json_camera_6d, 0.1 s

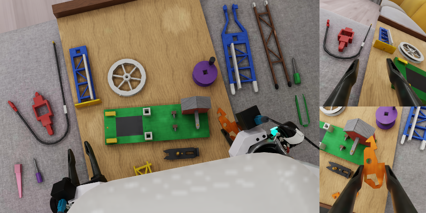R 143 46 672, -30 -36 88, 90 -41 14, 28. L -171 93 723, -28 -87 40, 86 -41 -29, 38. Camera 781, 0 -20 -98
{"right": {"position": [0.143, 0.046, 0.672], "rotation": [-0.309, -0.839, -0.448, 0.903, -0.407, 0.139], "gripper": 0.028}, "left": {"position": [-0.171, 0.093, 0.723], "rotation": [-0.420, -0.265, -0.868, 0.863, -0.413, -0.291], "gripper": 0.038}}

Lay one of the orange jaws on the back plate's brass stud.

{"right": {"position": [0.126, 0.050, 0.640], "rotation": [-0.245, -0.869, -0.430, 0.946, -0.311, 0.089], "gripper": 0.000}, "left": {"position": [-0.171, 0.093, 0.723], "rotation": [-0.420, -0.265, -0.868, 0.863, -0.413, -0.291], "gripper": 0.038}}
